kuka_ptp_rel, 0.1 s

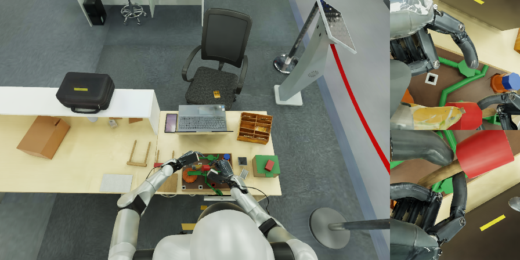R joints -25 -6 34 -75 34 -8 4, 426 -44 150, 27 76 -59, 92 -4 38, 11, tips 29 115 122, 18 133 131, 2 107 74, -20 110 78, -39 109 74. L joints -58 11 -67 -57 25 -9 -4, 447 3 195, -34 -83 -44, -94 25 25, 47, tips 55 -105 119, 61 -159 129, 28 -105 68, 7 -114 72, -12 -119 68. Camera 79 48 1291, 46 -1 -89, -4 -100 -1

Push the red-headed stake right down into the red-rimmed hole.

R: PTP_REL {A1 1.16, A2 0.78, A3 -1.23, A4 -0.81, A5 -1.88, A6 -0.01, A7 1.28}
R: GRIP(0.0)
L: PTP_REL {A1 0.04, A2 0.00, A3 0.05, A4 0.00, A5 -0.02, A6 -0.02, A7 -0.01}
L: GRIP(52.5)
